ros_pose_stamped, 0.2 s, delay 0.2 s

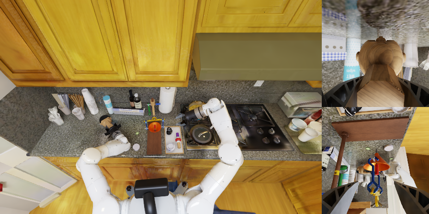R 516 -182 287, 10 80 -59, -99 14 1, 52. L 671 396 91, 78 61 -16, -62 79 1, 42. Camera -87 -37 1111, 67 -4 -74, -6 -100 -1
right_pose: {position: {x: 0.5161, y: -0.1818, z: 0.2869}, orientation: {x: -0.584, y: 0.675, z: 0.301, w: 0.335}}
right_gripper: {position: 0.0522}
left_pose: {position: {x: 0.6712, y: 0.3963, z: 0.0912}, orientation: {x: -0.246, y: 0.722, z: 0.214, w: 0.611}}
left_gripper: {position: 0.0421}

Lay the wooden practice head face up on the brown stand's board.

right_pose: {position: {x: 0.5161, y: -0.1819, z: 0.2869}, orientation: {x: -0.584, y: 0.675, z: 0.301, w: 0.335}}
right_gripper: {position: 0.0520}
left_pose: {position: {x: 0.6672, y: 0.3934, z: 0.1215}, orientation: {x: -0.245, y: 0.719, z: 0.213, w: 0.615}}
left_gripper: {position: 0.0000}
